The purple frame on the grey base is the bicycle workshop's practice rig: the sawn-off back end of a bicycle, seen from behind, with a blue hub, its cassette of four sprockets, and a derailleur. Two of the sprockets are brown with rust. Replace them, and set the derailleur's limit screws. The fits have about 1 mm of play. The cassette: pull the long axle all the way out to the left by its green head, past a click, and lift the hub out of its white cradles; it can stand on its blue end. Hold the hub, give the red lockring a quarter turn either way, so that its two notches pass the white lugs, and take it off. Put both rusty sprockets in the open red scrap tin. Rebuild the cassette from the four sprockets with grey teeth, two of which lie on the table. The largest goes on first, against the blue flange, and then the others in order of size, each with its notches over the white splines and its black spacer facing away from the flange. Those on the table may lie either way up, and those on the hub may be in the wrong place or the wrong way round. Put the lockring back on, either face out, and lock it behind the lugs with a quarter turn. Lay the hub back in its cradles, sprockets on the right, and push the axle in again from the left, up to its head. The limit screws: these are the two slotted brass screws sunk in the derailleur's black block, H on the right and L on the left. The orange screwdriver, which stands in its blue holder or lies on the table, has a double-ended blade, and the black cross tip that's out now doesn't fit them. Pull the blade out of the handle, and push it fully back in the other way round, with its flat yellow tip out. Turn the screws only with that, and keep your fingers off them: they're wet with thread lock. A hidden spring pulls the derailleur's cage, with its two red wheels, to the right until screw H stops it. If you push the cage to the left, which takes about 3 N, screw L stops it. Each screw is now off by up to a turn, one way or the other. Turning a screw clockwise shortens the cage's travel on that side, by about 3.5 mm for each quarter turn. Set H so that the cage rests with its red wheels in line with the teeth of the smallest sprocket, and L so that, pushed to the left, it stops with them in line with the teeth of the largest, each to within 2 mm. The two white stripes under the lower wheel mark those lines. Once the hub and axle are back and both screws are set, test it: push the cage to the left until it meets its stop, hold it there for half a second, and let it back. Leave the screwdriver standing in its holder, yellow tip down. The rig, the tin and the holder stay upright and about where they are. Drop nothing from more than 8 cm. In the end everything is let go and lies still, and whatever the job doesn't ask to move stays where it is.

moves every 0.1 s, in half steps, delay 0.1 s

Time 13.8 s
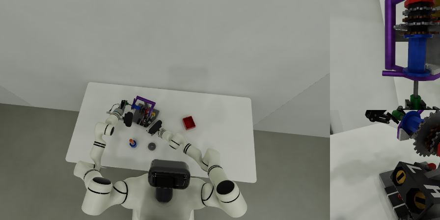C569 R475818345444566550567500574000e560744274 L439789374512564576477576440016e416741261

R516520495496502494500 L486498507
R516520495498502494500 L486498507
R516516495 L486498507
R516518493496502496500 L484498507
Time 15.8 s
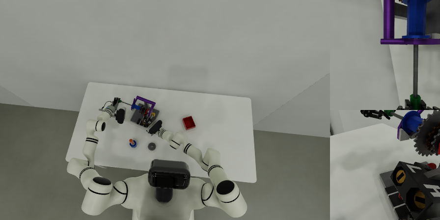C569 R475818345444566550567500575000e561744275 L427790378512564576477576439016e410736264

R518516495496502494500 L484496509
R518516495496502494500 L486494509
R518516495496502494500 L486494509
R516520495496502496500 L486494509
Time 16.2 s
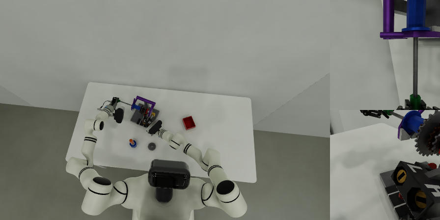C569 R475818345444566550567500574000e561744274 L425790379512564576477576439016e409735265

R516522497496502496500 L484494509
R516520495498502494500 L485494511
R518514495498502494500 L485494511
R518514495496502494500 L484494509
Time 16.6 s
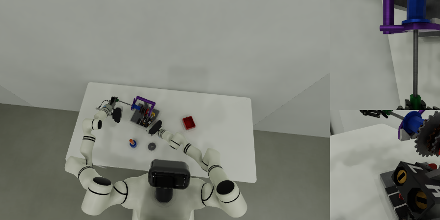C569 R475818345444566550567500575000e561744275 L422790380512564576477576439016e408734266

R518516497496502494500 L489492511
R516518497496502494500 L491492511
R516520497498502496500 L493492510
R516518497 L493492510
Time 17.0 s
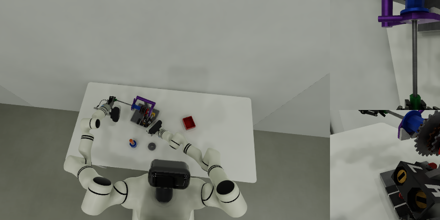C569 R475818345444566550567500574000e561744275 L419790381512564576477576439017e408732267

R518520495496502494500 L493492510
R518520495496502494500 L491492511
R518518495496502494500 L491492513
R518518495496502494500 L493490512
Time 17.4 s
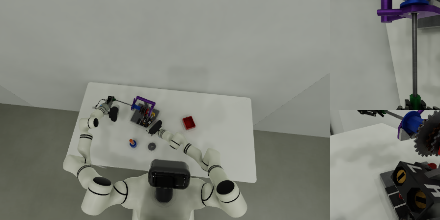C569 R475818345444566550567500574000e561744274 L417791382512565575477576439017e407732268

R518518495496502494500 L489490513
R518520495498502494500 L491490513
R516522495498502494500 L493490510
R516520495496502494500 L495488512
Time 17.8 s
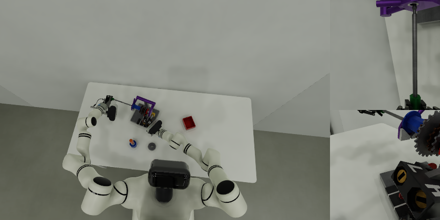C569 R475818345444566550567500574000e561744274 L414791382511565575477575439016e407731269

R518520495496502494500 L495488514
R518518495496502494500 L497486516
R518518495496502494500 L497486516
R518520495496502494500 L495484516
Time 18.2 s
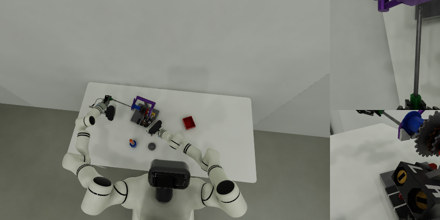C569 R475818345444566550567500574000e561744274 L412791383511565575476575438016e407730270

R518522495496502494500 L495484514
R518522495496502494500 L501484514
R518520495496502494500 L505486512
R518516495496502494500 L507486512
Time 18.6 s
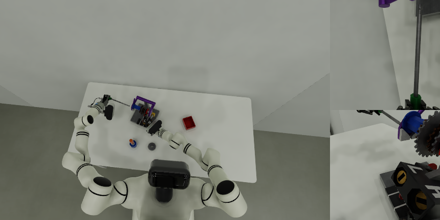C569 R475818345444566550567500574000e561744275 L410791384511565575476575438016e407729271

R520516495496502494500 L507488510
R518516495498502494500 L507488510
R518520495 L507488510
R516522497 L506490508
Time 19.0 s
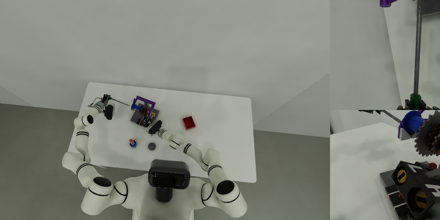C569 R475818345444566550567500574000e561744275 L410790384511565576476576439016e407729271

R516520497496502496500 L504494506
R518516495496502496500 L502498504
R518516495496502494500 L502500502
R518518495496502494500
